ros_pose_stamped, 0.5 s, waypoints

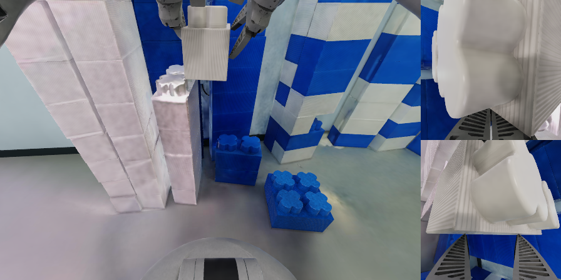R 729 -54 952, 68 34 -65, 71 -8 70, 100. L 745 117 967, 76 -8 -64, -64 3 -76, 0. Base. Camera 45 26 1052, 78 0 -62, 0 -100 0
right_pose: {position: {x: 0.7291, y: -0.0542, z: 0.9525}, orientation: {x: 0.620, y: 0.663, z: 0.393, w: 0.145}}
right_gripper: {position: 0.0995}
left_pose: {position: {x: 0.7450, y: 0.1172, z: 0.9665}, orientation: {x: -0.620, y: 0.661, z: -0.318, w: 0.277}}
left_gripper: {position: 0.0000}
base: {forward: 0.0000, left: 0.0000, turn_left: 0.000}

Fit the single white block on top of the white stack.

right_pose: {position: {x: 0.7489, y: 0.0159, z: 0.9545}, orientation: {x: 0.615, y: 0.668, z: 0.391, w: 0.149}}
right_gripper: {position: 0.0996}
left_pose: {position: {x: 0.7605, y: 0.1875, z: 0.9692}, orientation: {x: -0.622, y: 0.656, z: -0.325, w: 0.280}}
